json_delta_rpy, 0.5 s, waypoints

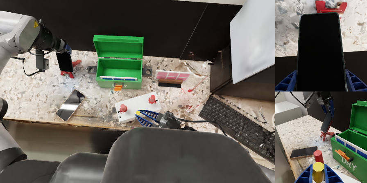R 216 18 239, 42 88 -22, 87 -46 -18, 16. L 489 392 164, 20 -7 -98, 11 99 -5, 71. Camera 125 17 914, 26 2 -97, 8 -100 0

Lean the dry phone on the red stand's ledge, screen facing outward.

{"right": {"position": {"x": -1.5, "y": 5.3, "z": 0.6}, "rotation": {"roll": -1.4, "pitch": -2.0, "yaw": 1.4}, "grip": 0.00}, "left": {"position": {"x": 8.2, "y": 4.1, "z": 3.5}, "rotation": {"roll": 1.4, "pitch": -1.2, "yaw": -2.5}, "grip": 0.50}}
